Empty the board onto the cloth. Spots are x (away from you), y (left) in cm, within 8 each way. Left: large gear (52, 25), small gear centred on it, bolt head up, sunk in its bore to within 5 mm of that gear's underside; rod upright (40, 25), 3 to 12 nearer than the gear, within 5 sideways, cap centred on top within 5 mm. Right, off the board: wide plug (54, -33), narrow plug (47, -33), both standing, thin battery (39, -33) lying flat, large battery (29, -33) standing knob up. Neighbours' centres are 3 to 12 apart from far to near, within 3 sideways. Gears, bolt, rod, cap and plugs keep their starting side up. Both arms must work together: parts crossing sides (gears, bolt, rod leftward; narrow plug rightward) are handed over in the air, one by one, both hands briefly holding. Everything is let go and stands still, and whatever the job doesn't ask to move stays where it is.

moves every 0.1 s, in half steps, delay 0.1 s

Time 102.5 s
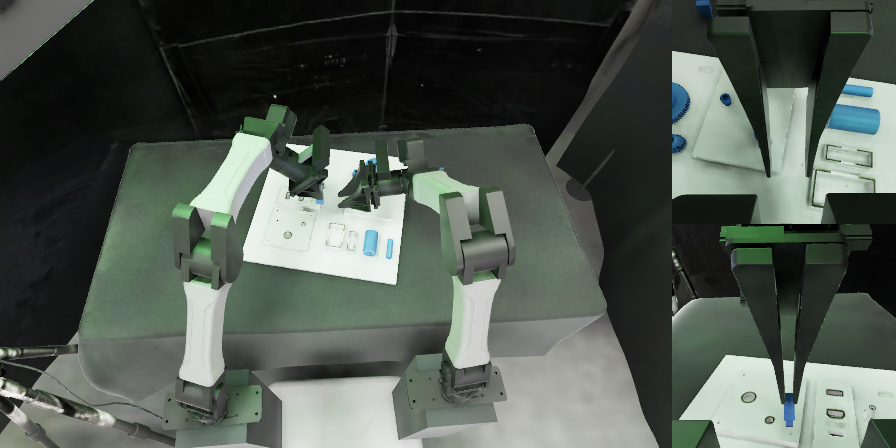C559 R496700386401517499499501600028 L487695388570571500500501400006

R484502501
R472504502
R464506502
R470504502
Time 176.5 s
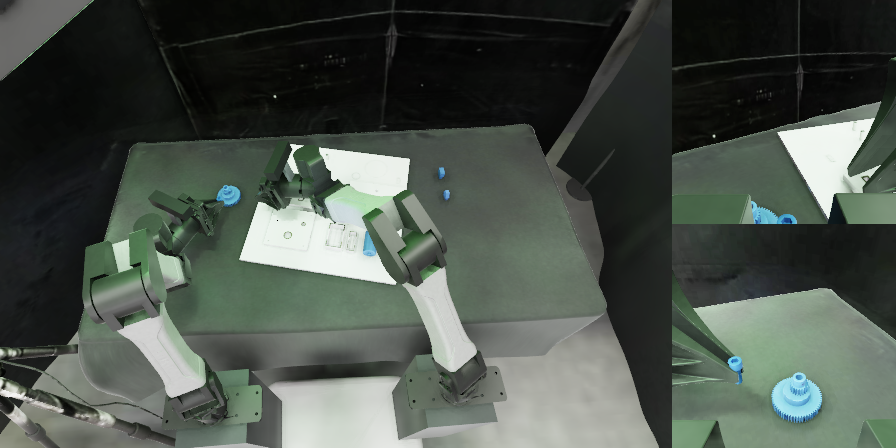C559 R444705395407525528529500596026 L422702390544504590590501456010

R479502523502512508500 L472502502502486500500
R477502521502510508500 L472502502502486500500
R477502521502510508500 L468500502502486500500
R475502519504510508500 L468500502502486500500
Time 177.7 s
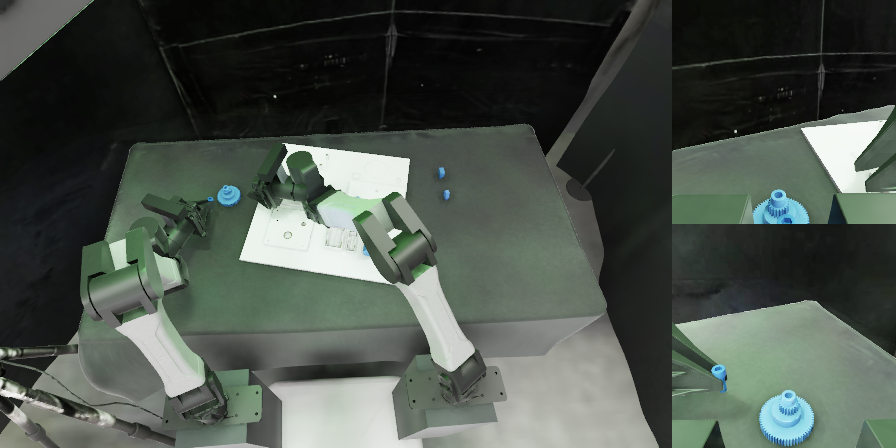C559 R440706399408520535535499594026 L416703391537503593593501463010

L496500498
hold
hold
hold
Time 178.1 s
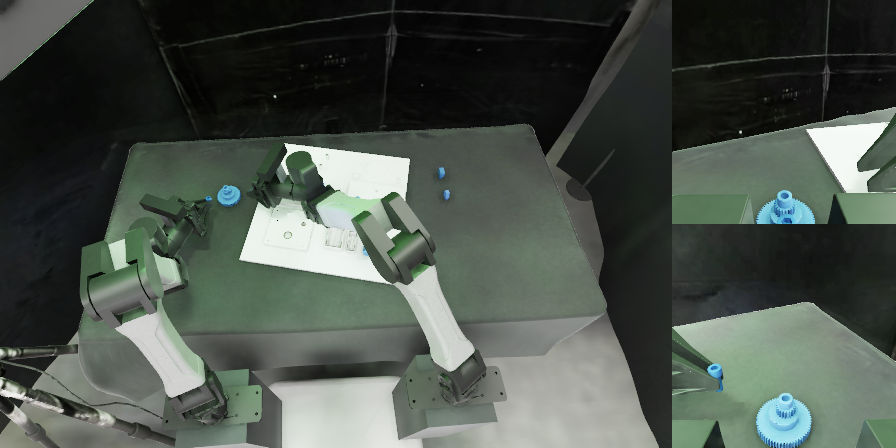C559 R439705399408519535536499593026 L415703391535503594594501465010

hold
hold
hold
hold
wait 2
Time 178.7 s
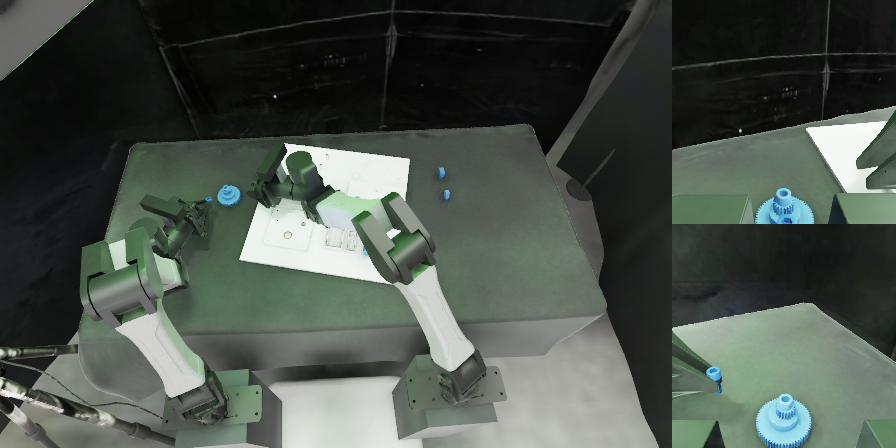C559 R439705399408519535536499593026 L415703390535503594594501465010

hold
L511496519
L520494539502502500500
L523494557
L524498565
L519514553
L514528541492498496500
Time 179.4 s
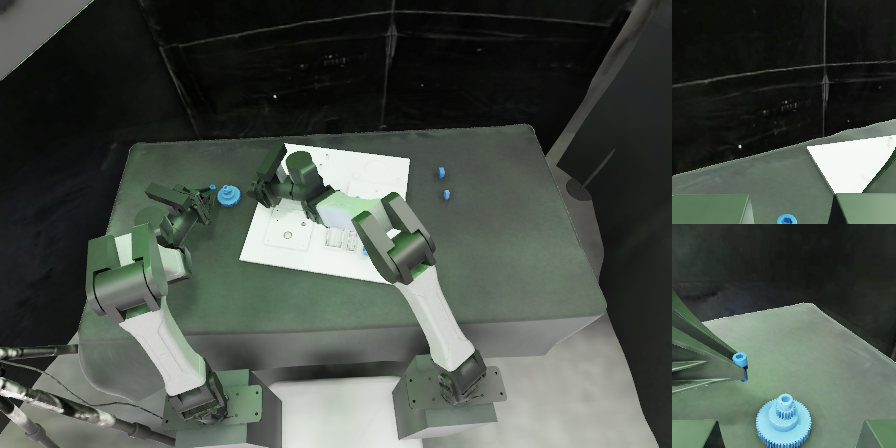C559 R439705399408519535536499593026 L419699399536499593593505464010

L510530535492498496500
L510528535492498498500
L510524533492498498500
L509520527494500498500
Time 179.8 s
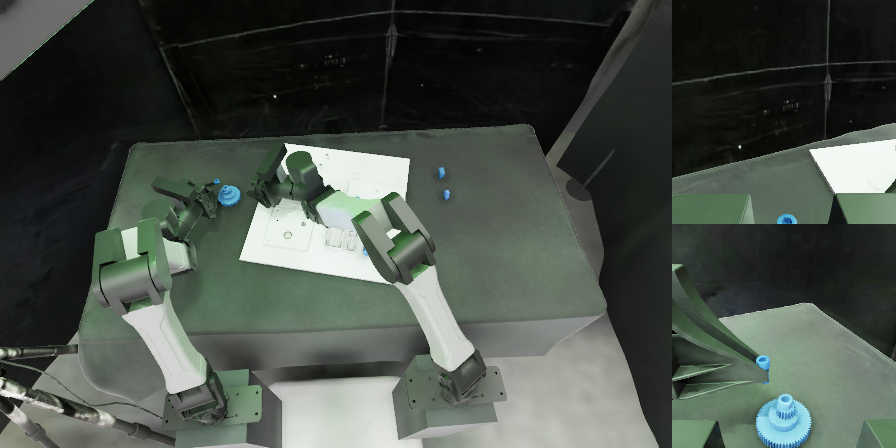C559 R439705399408519535536499593026 L420700403535500594594504465009

L509526523494500498500
L507534518492500498500
L509536519492500498500
L509532519494500498500
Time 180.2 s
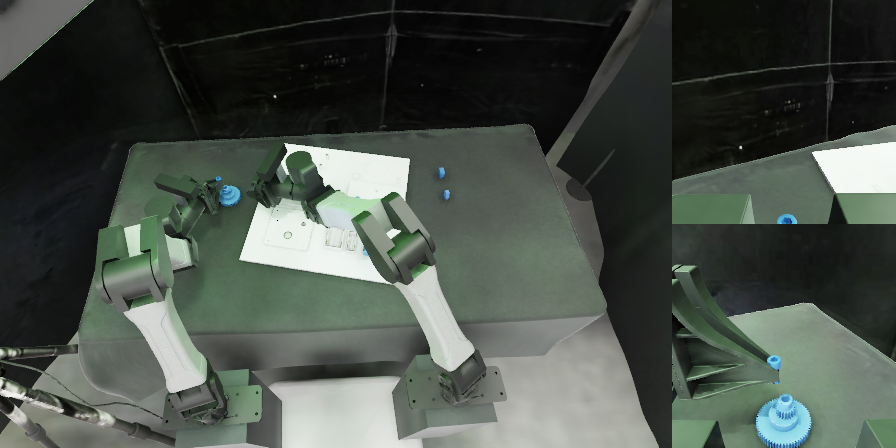C559 R439705399408519535536499593026 L420701404535500594594503465009

L509528517
L507524512
L505520510
L505516510
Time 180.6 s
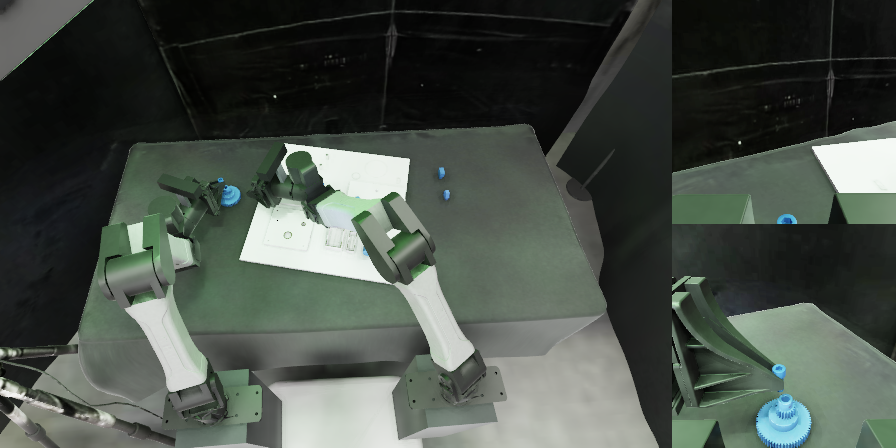C559 R439705399408519535536499593026 L421703405534501594594502465009

L505514510
L505514510
L505514510
L506512508
L504508506
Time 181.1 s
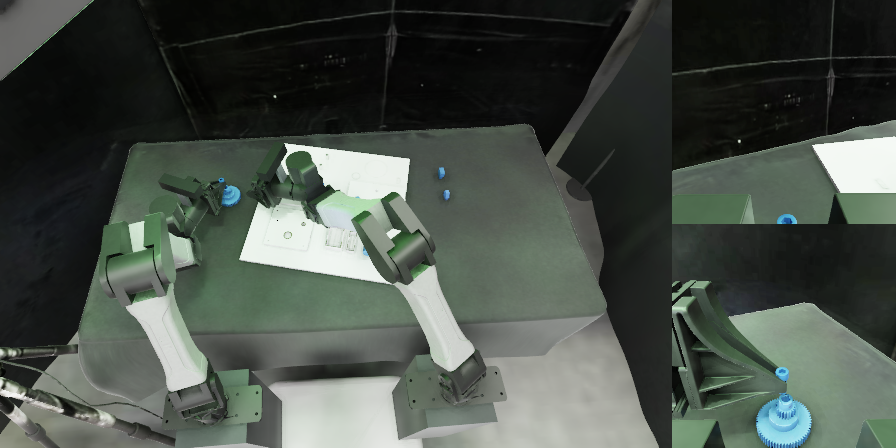C559 R439705399408519535536499593026 L421705406535502594594502465009

L502502504
hold
hold
hold
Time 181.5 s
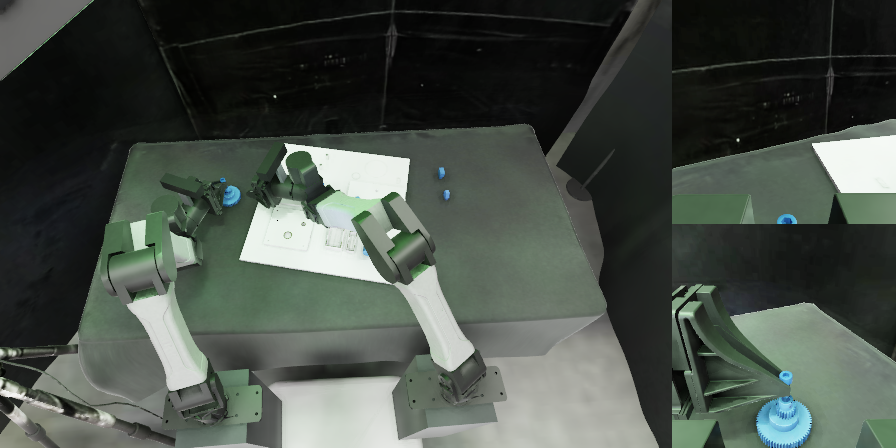C559 R439705399408519535536499593026 L421705407535502594594502465009

hold
L500502500
L500506498
L502508498
L502510498
L502508500
L502508500
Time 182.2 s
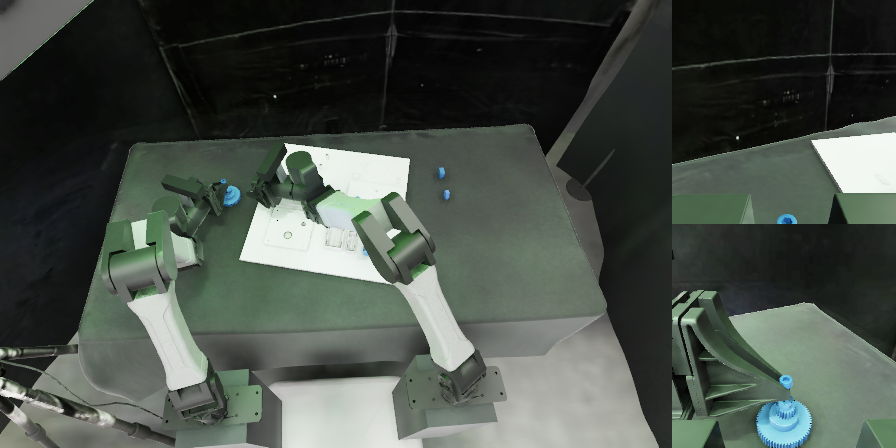C559 R439705399408519535536499593026 L421707406535503594594501465009

L500506500
hold
hold
hold
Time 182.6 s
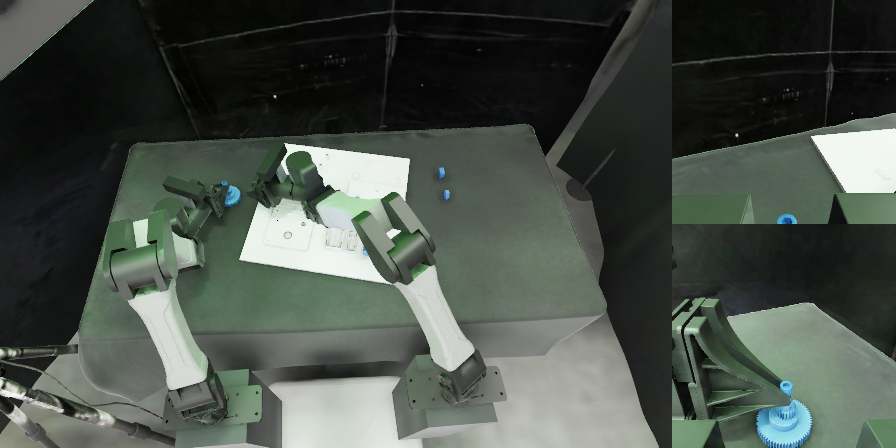C559 R439705399408519535536499593026 L421708406535503594594501465009

hold
hold
hold
hold
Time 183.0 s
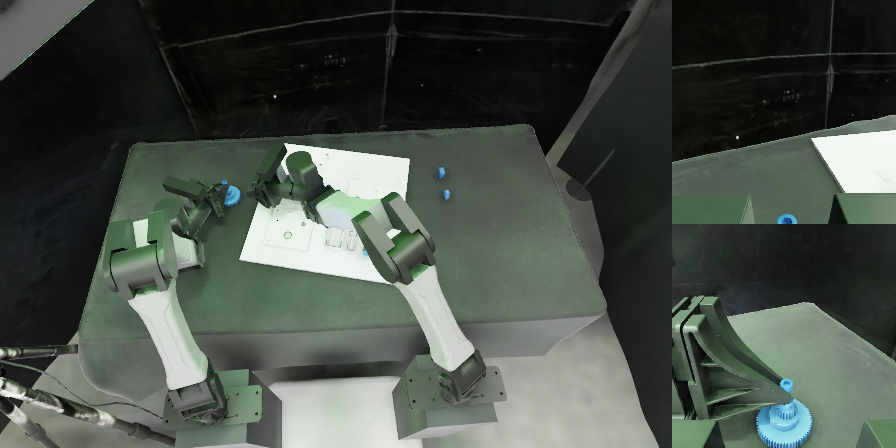C559 R439705399408520535536500593026 L421707407535502594594502465009

hold
hold
R528494498496504494500 L500502498498502500520
R558486495495510488500 L500502498498502500520
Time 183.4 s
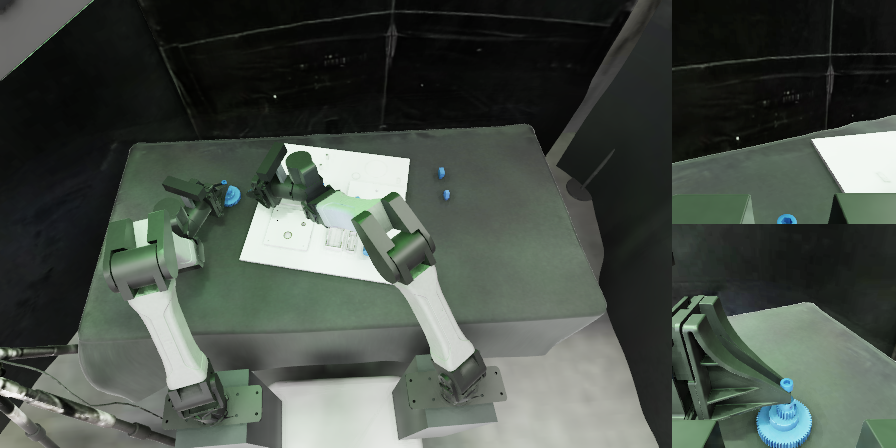C559 R439706399409520535536500593026 L421707407535502594594502465014

R571482492493512486500 L500502500498502500515
R586458497497514484500
R596434507503518486500
R596434507505518486500
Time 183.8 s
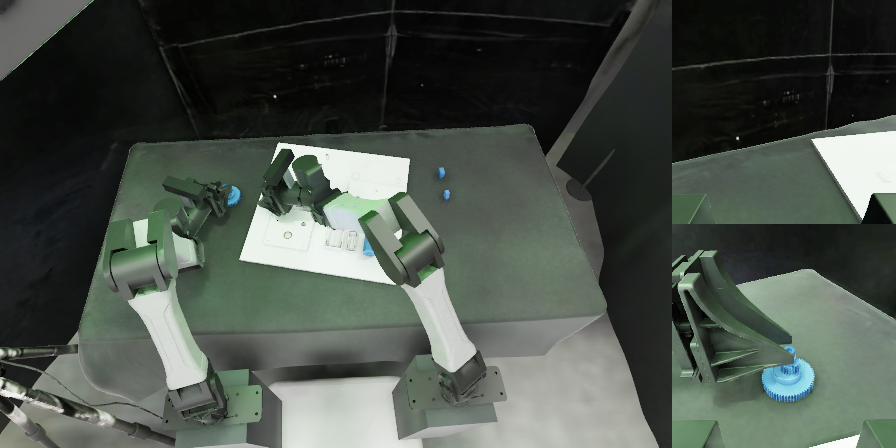C559 R450709395412532536539504592026 L421707407535502594594502465029

R600448502503520484500 L500498498
R600466496499518482500 L500492496
R599480491497518482500 L498486496
R603484492495518482500 L498478492
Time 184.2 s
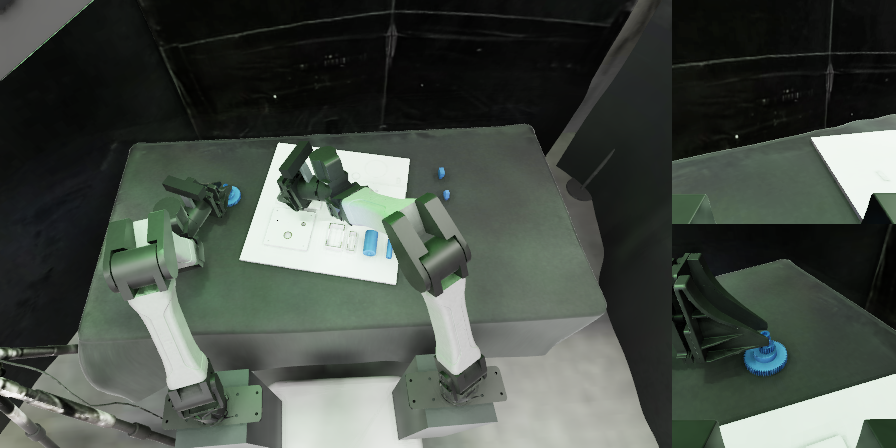C559 R463705394418540542546503589026 L422708407535503594594501465029

R605480492495518480500 L497468490
R603478492497518482500 L495460488
R603474492497518482500 L489456477
R605476490497518482500 L486462467
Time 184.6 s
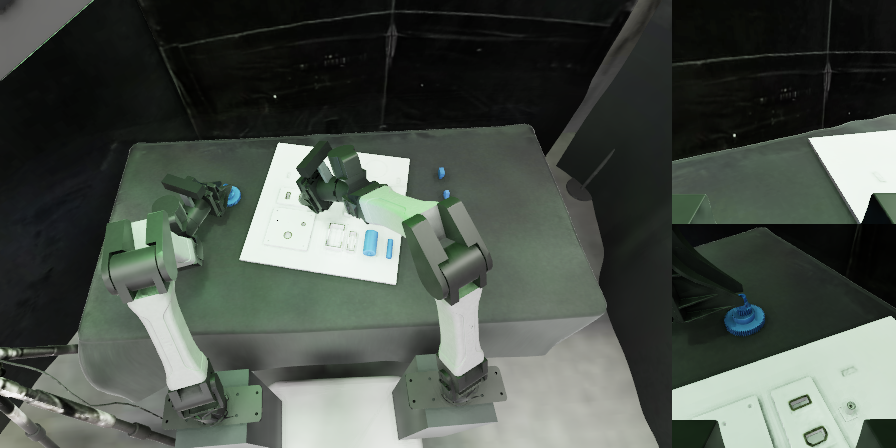C559 R477705392425549545553503585026 L421705406536503593593501464029

R601480490495518482500 L486472461500500502500
R603482486493518480500 L485480451494500504500
R605484484493516480500 L483486443490500505500
R603486482493516480500 L483488441490500505500
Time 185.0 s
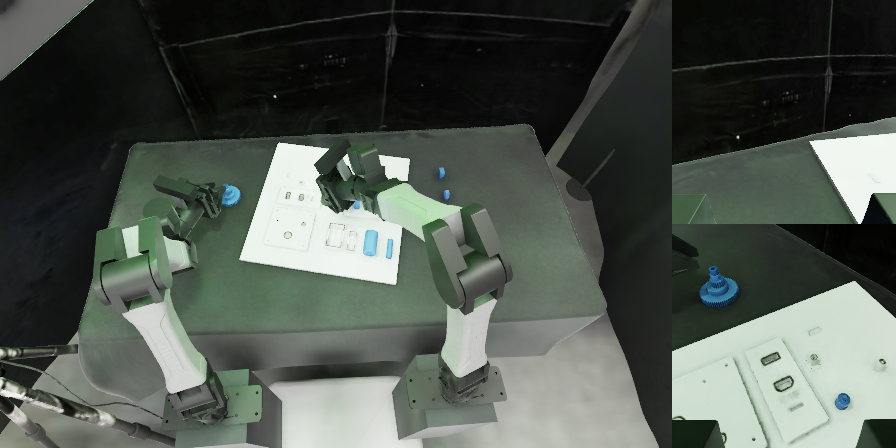C559 R491705391434558548560503580026 L419702400535505594594500465029

R599486482493514482500 L481492441488500507500
R587486483495514484500 L485500445488502507500
R575486484495512486500 L489504449486502507500
R563486485497510488500 L490506455488502505500
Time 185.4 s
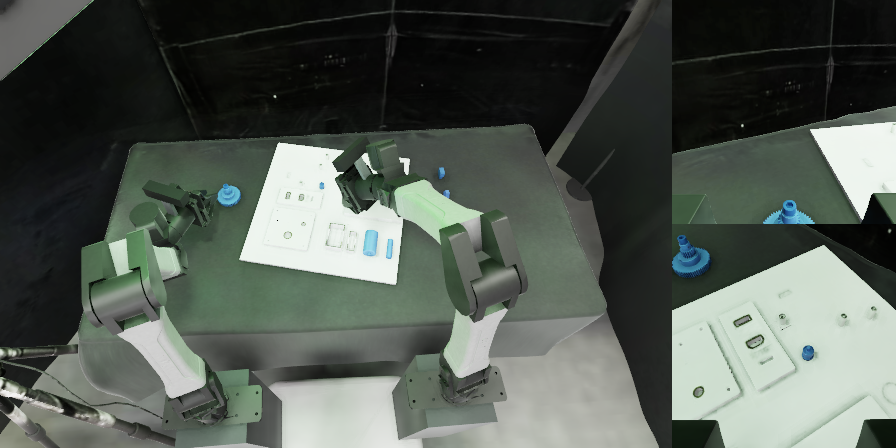C559 R503705389441565548565503576026 L416700393534510593594501466029

R555484489499508488500 L494508460490502505500
R544482492503506490500 L496508466492502504500
R538478494504506492500 L498506470492502504500
R534474498506506494500 L497500474494502504500
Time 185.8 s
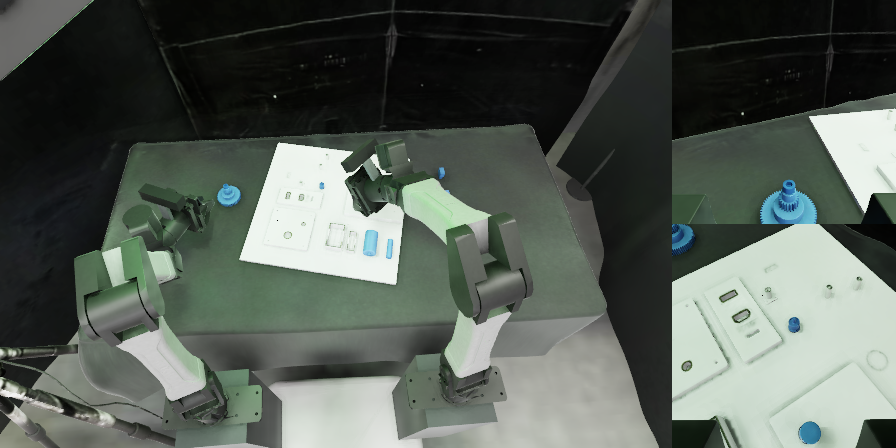C559 R509706387445569546567504574026 L414702390534515593594501465029

R536474498506506494500 L497498474
R536476498506506494500 L496498472
R536478498504506494500 L496500472496500504500
R532478498504504494500 L497500474
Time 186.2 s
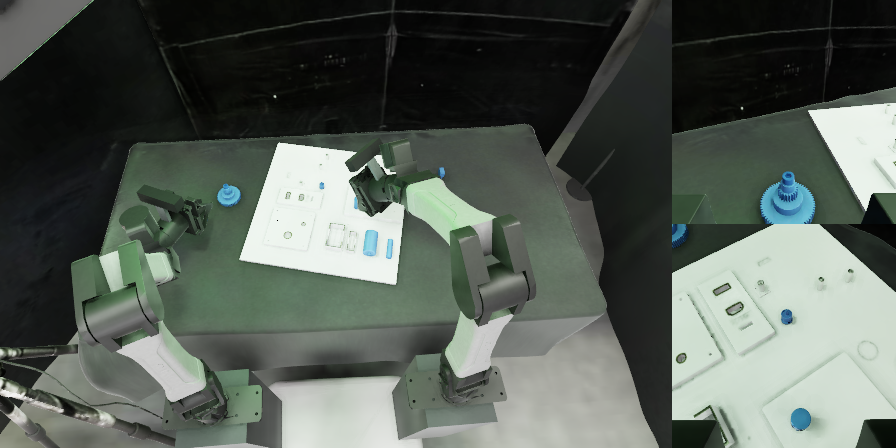C559 R512706387447571547568503573026 L414702388534517592594501465029

R526478497506504496500 L499496480
R520474501508504496500 L501496484
R516472503510502499500 L501498486
R516474503510502499500 L501498486
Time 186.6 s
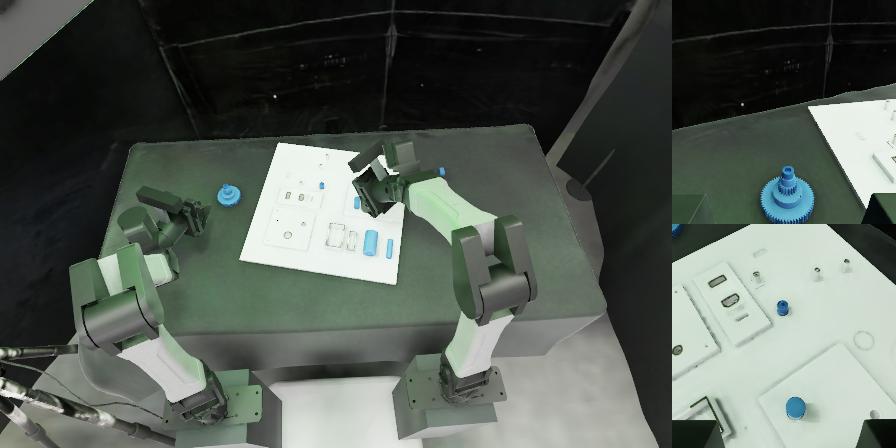C559 R513706386448572546569504573026 L414702387534518592594501465029

R516474503508502498500 L501496490
R514478505508504498500 L500496494
R508486504504502498500
R504496502
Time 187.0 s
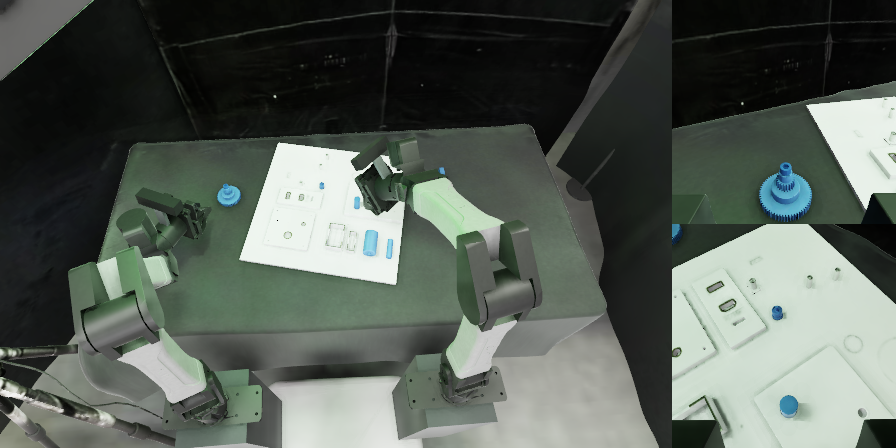C559 R515702387448570549569500572026 L414701385534519592594502465029

hold
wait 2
R485506511
R473510521
R462514532
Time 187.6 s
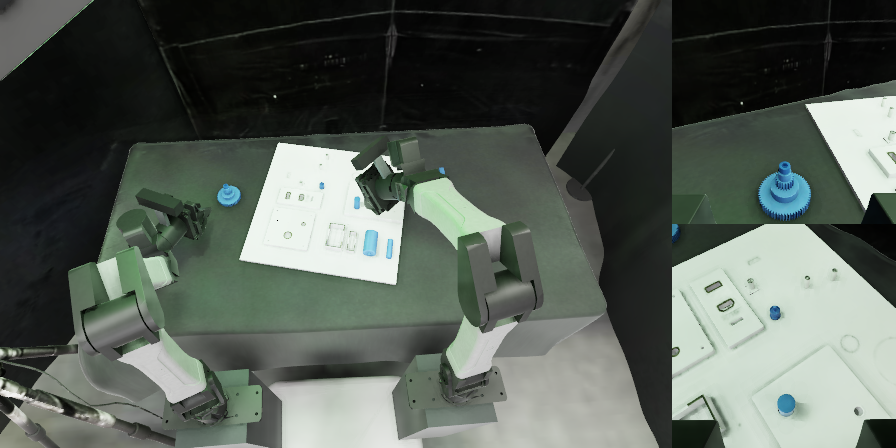C559 R515703387449571549570500572026 L414701385534519592594502465029

R456516538
R460512530
R468512526
R475512525
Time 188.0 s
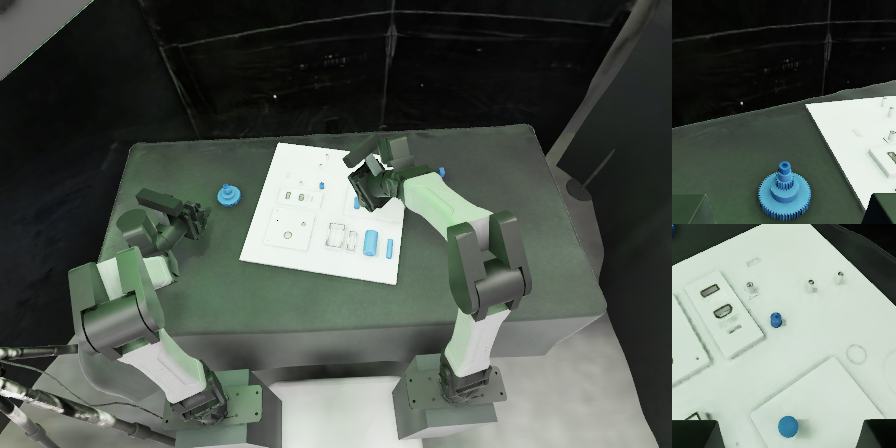C559 R511705390450572548569500573026 L414701385534519592594502465029

R476512527
R477514525504500504500
R477514523506500504500
R477514523506500504500
